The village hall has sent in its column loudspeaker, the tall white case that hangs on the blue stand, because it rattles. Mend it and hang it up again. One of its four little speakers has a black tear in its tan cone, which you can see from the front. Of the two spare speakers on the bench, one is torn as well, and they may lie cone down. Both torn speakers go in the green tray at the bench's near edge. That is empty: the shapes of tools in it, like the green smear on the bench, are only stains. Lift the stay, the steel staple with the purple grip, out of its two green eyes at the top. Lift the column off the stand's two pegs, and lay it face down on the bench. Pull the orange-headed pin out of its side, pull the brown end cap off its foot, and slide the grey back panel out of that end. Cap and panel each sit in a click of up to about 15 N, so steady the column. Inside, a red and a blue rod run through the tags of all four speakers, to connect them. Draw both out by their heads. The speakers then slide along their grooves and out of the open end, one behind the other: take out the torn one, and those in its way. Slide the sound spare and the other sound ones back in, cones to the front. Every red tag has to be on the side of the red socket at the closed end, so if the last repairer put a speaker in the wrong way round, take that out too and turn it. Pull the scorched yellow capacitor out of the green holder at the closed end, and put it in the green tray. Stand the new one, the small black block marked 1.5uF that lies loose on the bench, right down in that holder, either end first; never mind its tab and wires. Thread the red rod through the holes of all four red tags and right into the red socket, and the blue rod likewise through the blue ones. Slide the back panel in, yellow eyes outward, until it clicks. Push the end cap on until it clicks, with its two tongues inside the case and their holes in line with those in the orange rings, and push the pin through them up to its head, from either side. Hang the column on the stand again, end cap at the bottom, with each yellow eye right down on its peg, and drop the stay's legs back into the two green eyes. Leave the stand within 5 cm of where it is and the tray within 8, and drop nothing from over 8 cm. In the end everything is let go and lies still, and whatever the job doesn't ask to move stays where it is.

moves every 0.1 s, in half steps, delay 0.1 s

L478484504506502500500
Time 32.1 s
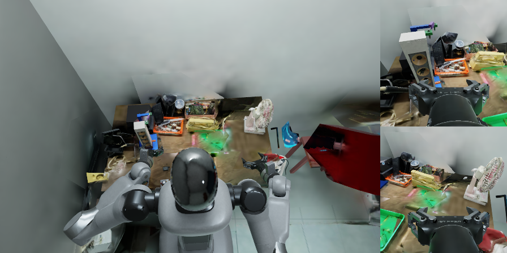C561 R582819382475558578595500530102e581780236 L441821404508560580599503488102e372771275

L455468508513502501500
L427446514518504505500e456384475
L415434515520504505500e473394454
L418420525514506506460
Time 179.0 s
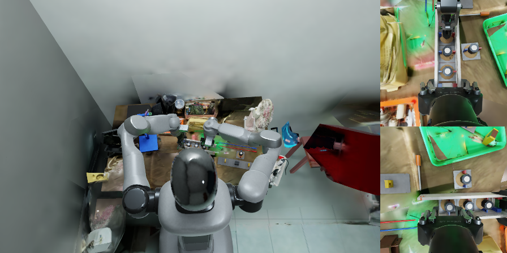C561 R523872417491600502404491527042e599765370 L488873425526596495478500402065e426735382

R532500487496528493494
R533498491496528493494
R521498494497518497495
R519498495497516497500
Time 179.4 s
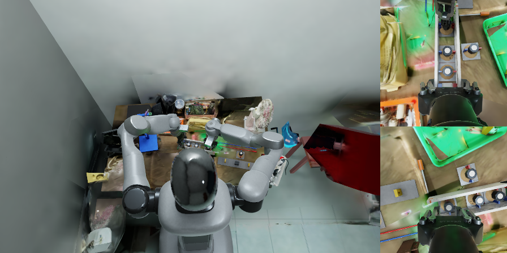C561 R528872415496600501410496543037e601765368 L488873425526596495478500402065e426735382

R521500494497518497500
R521500494497516497500
R515500496499510496500
R512498497499510498500
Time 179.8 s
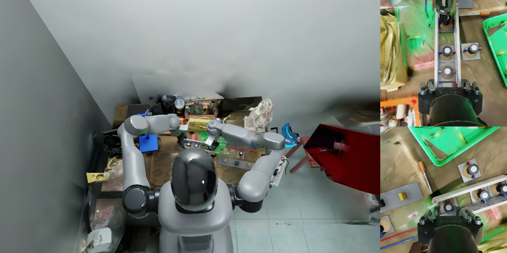C561 R532872414499600500415499552036e602765368 L488873425526596495478500402065e426735382

R511498495498510499500
R513498496498510499500
R504500499499506498500
R496500501e493486512
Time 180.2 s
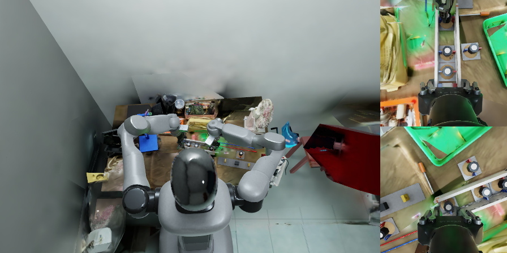C561 R533872414500600500418500557036e602765368 L488873425526596495478500402065e426735382

R494500500e494484514
R499496502500500500464
R501498502500500500464
R501498502500500500473
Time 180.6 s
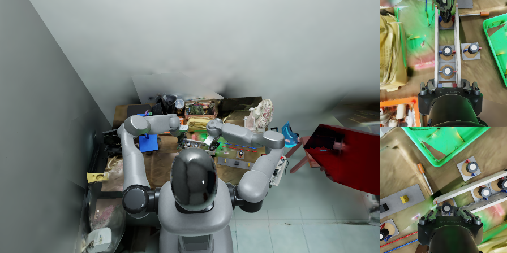C561 R532872414500600499418500557028e602763369 L488873425526596495478500402065e426735382

R501498502500500500473
R501498502500500500473
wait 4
R513500496
R525500493
R543500490
R551500488
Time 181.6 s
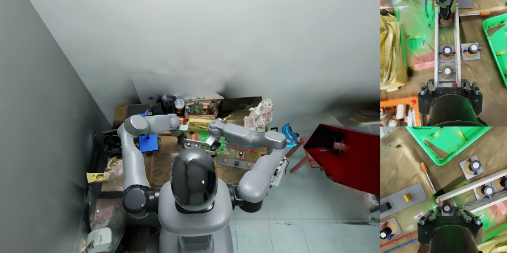C561 R537872413500600499418500557028e605762367 L488873425526596495478500402065e426735382

R556500486
R555500487
R563500487
R570498485
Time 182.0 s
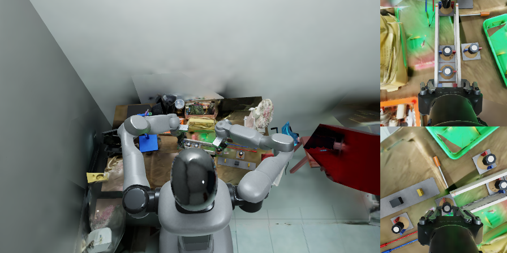C561 R548872411500600499418500557028e612760362 L488873425526596495478501402065e426735382

R551498488
R540498489
R537498492
R545498492500498500490
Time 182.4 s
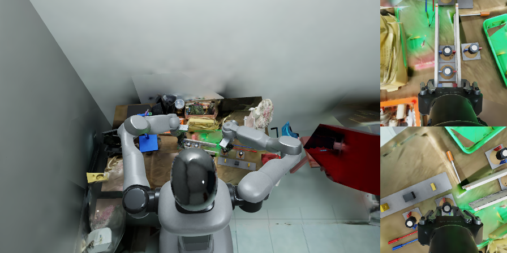C561 R557871409500600499418500557028e618757357 L488873425526596495478501402065e426735382

R536498494
R528498494
R518498497
R513502496
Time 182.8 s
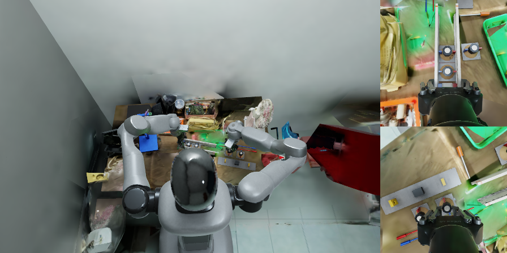C561 R563871408500600499418500557028e621756354 L488873425526596495478501402065e426735382

R512504497
R515506496
R515506496
R515506494
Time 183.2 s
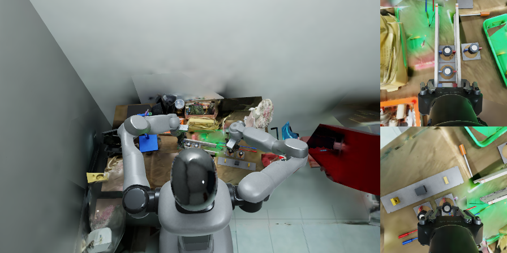C561 R565871408499600499417500556028e622755353 L488873425526596495478501402065e426735382

R515506494
R513506494
R507506496
R505504496
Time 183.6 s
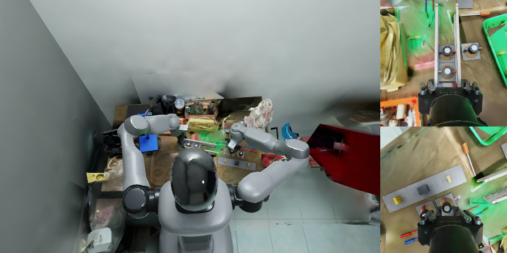C561 R567872407499600499417500556028e623755352 L488873425526596495478501402065e426735382

R503502497
R503502497
R503502497
R501502498
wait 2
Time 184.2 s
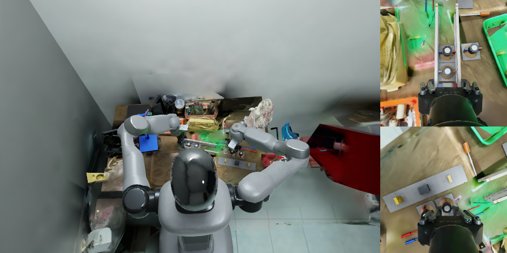C561 R567872407500600499417500556028e623755352 L488873425526596495478501402065e426735382

hold
hold
R500500500500500500514
R500500500500500500511
R500500500500500500509
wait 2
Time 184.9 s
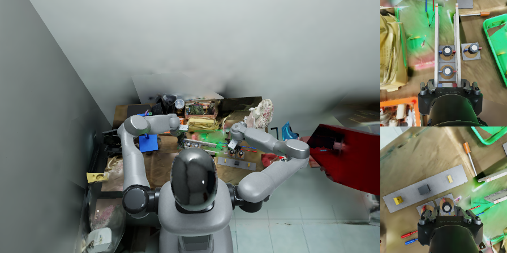C561 R567872407500600499417500556038e623755352 L488873425526596495478501402065e426735382

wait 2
R497476503
R491450505501498502500
R467446522504494505500
R445458534504490507500
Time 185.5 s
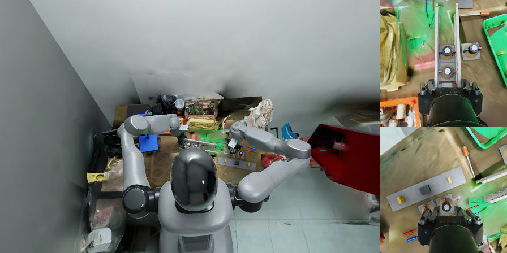C561 R566867407499600499417500556038e624753352 L488873425526596495478501402065e426735382

R433466535505488509500
R431472536505488509500
R432478533505488509500
R428480532505488511500e475518521
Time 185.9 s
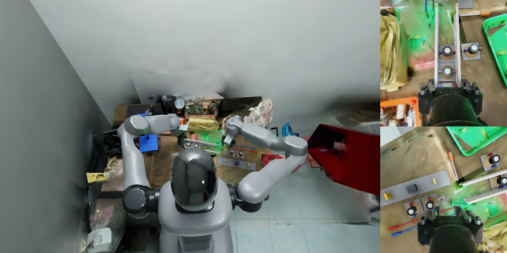C561 R552861414493600502412493547038e620754356 L488873425526596495478501402065e426735382

R453484523504494507500e484516511
R451492518504494507500
R441496518504490507500
R425492521503486510500
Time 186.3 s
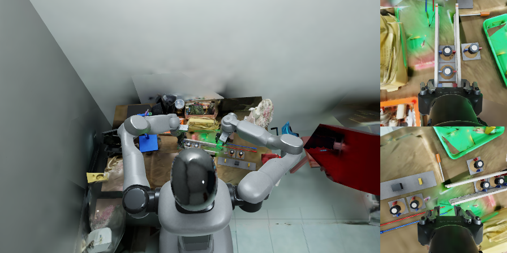C561 R541859418487599504410486542038e616756360 L488873425526596495478501402065e426735382

R450494516502492508500
R451498518504492507500
R439502519504490507500
R421504516505488509500
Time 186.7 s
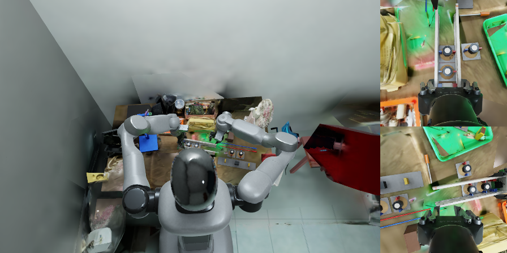C561 R529859421481598505408481534038e611758364 L488873425526596495478501402065e426735382

R449504510502492508500e475524509
R455508508502492508500e477528506
R449510510502492508500
R442510508502492508500
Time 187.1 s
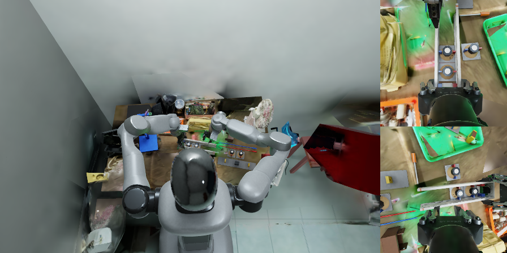C561 R518860423476597505407475528038e606762366 L488873425526596495478501402065e426735382

R455508508504494505500
R469506507503494503505
R474506503501496504500
R478508502501496502500
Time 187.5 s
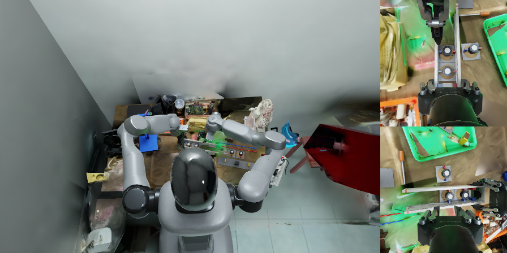C561 R511861424472596506407471524041e602764368 L488873425526596495478501402065e426735382

R482508501
R484504500501498502500
R486504502
R488506501501498502500
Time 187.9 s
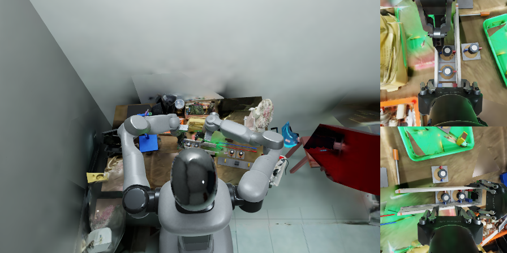C561 R508862424471596506407470522042e600765369 L488873425526596495478501402065e426735382

R486504502
R488504501501498502500
R490504501
R496502499
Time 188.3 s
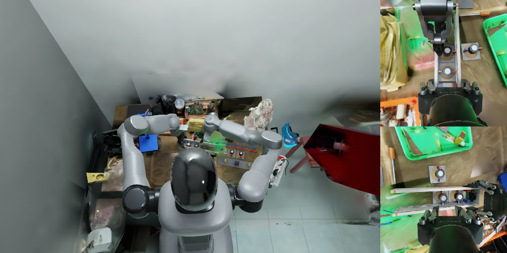C561 R506863425470595507407469521042e599766370 L488873425526596495478501402065e426735382

hold
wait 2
R503508487
R505516474
R505528472
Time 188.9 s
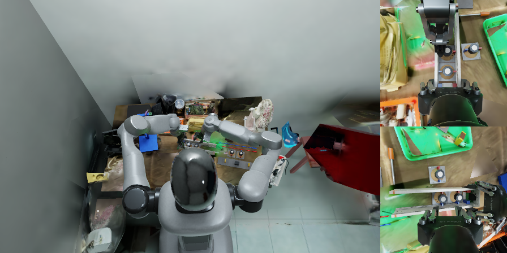C561 R506864423470595507407469521042e599767369 L488873425526596495478501402065e426735382

R500534479498498499500
R495536489
R491536498
R512522497
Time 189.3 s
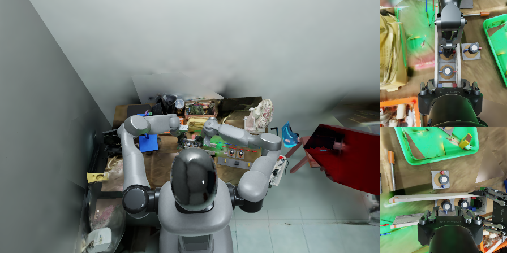C561 R505871420470595506407469520042e599768368 L488873425526596495478501402065e426735382

R533508493
R559500490499504498500
R570502485498508494500e545500467
R553502488498506494500e532504473
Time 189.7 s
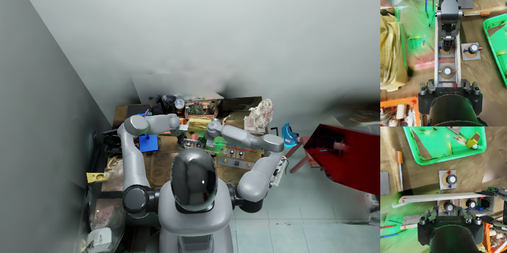C561 R515872418472596506407472523042e603769365 L488873425526596495478501402065e426735382

R539498489495516491494
R541496491493524483494
R545498492490528480495
R540498493491526482500
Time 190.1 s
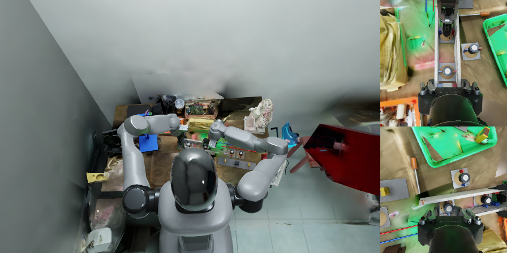C561 R525873415484599504409484538037e605769363 L488873425526596495478501402065e426735382

R521494500497516488500
R519494501497514490500
R520496499495514489500
R518496499495514489500
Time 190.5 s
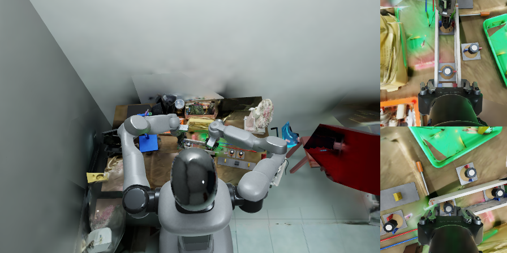C561 R530873414493600501413493548036e604769364 L488873425526596495478501402065e426735382

R513496503498512492500
R511496501498510494500
R511496501498508494500
R511496501498508494500
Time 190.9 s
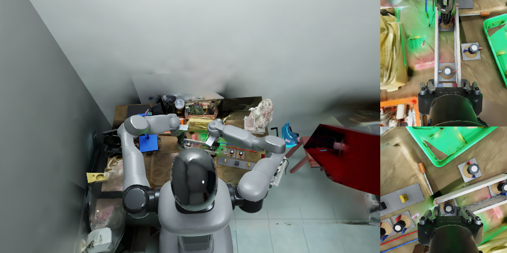C561 R533873414499600500416499555036e603769365 L488873425526596495478501402065e426735382

R509498502499506496500e497480513
R499498502e495478518
R494496508
R493498504
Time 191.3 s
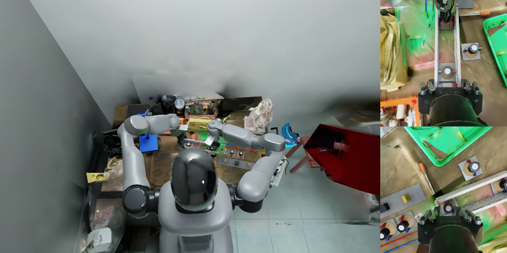C561 R533872414500600499418501557036e602767367 L488873425526596495478501402065e426735382

R497498503500500500464
R501498502500502500464
R501498502500502500473
R501498502500500500473
